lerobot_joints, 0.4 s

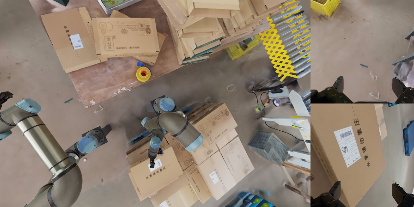R joints 200 -71 148 -206 -59 58, -404 -4 368, -67 33 -67, -60 30 74, 88. L joints 100 -104 109 -114 -84 -195, 433 569 630, 31 16 -94, 44 -90 0, 86. Camera 79 -13 1509, -3 -22 -97, -43 -88 21
{"right_j1.pos": 199.8, "right_j2.pos": -70.9, "right_j3.pos": 148.3, "right_j4.pos": -206.2, "right_j5.pos": -59.5, "right_j6.pos": 58.1, "right_grip.pos": 100, "left_j1.pos": 99.9, "left_j2.pos": -104.1, "left_j3.pos": 108.6, "left_j4.pos": -113.9, "left_j5.pos": -84.1, "left_j6.pos": -194.6, "left_grip.pos": 99}

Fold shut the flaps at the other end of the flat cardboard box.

{"done": true}
